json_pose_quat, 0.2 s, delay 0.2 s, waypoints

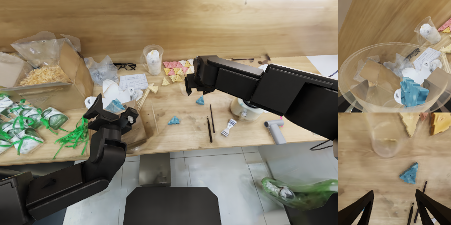R 624 -92 78, 8 4 -100, 10 -99 -3, 65. L 483 203 203, 99 14 -5, 6 -64 -77, 85. Base. Camera 219 28 594, 51 0 -86, 0 -100 1
{"right": {"position": [0.624, -0.092, 0.078], "rotation": [0.017, -0.998, -0.049, -0.043], "gripper": 0.065}, "left": {"position": [0.483, 0.203, 0.203], "rotation": [0.337, -0.676, 0.258, -0.603], "gripper": 0.085}, "base": [0.000, 0.000, 0.000]}

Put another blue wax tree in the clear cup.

{"right": {"position": [0.626, -0.121, 0.027], "gripper": 0.066}, "left": {"position": [0.482, 0.203, 0.203], "rotation": [0.336, -0.675, 0.258, -0.604], "gripper": 0.079}}
